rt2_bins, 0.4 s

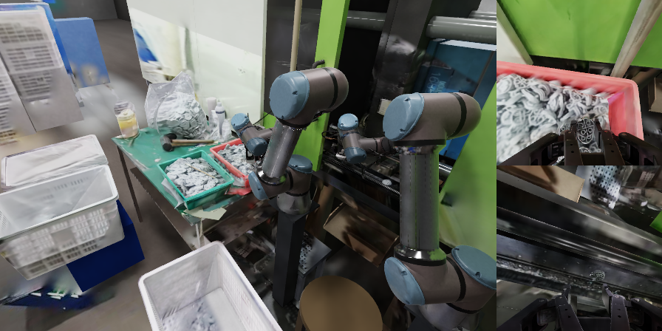R 371 314 103, 51 20 -84, -36 93 0, 50. L 50 583 89, 50 10 -86, 16 -99 -2, 29. Camera -730 -274 823, 52 65 -56, 78 -63 0

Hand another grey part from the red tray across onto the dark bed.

0 127 114 133 128 128 128 110 128 128 128 128 128 128 202
